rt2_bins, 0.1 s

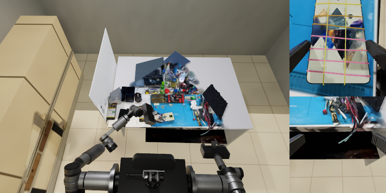R 318 -408 132, 80 -2 -61, -1 -100 3, 92. L 526 -63 42, 13 -64 -76, -98 -20 0, 76. Camera -92 19 1346, 53 3 -84, 3 -100 -1

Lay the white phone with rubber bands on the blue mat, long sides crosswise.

0 128 128 128 128 128 128 0 128 127 126 128 128 126 157
